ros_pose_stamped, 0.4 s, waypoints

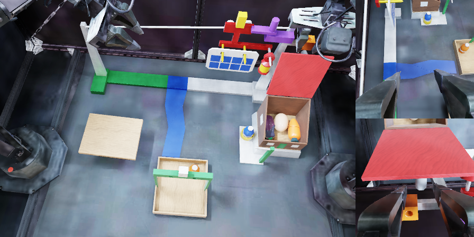R 275 -273 278, -7 0 -100, 2 100 0, 32. L 230 150 318, 0 -76 -65, -100 -1 1, 41. Camera -230 25 838, 44 2 -90, 9 -100 2
right_pose: {position: {x: 0.2752, y: -0.2731, z: 0.2776}, orientation: {x: -0.008, y: -0.999, z: 0.001, w: 0.036}}
right_gripper: {position: 0.0319}
left_pose: {position: {x: 0.2295, y: 0.1501, z: 0.3177}, orientation: {x: 0.646, y: -0.638, z: 0.293, w: 0.300}}
left_gripper: {position: 0.0412}

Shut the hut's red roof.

right_pose: {position: {x: 0.2719, y: -0.2717, z: 0.2647}, orientation: {x: -0.005, y: -0.999, z: 0.001, w: 0.034}}
right_gripper: {position: 0.0317}
left_pose: {position: {x: 0.2295, y: 0.1500, z: 0.3175}, orientation: {x: 0.647, y: -0.638, z: 0.293, w: 0.299}}
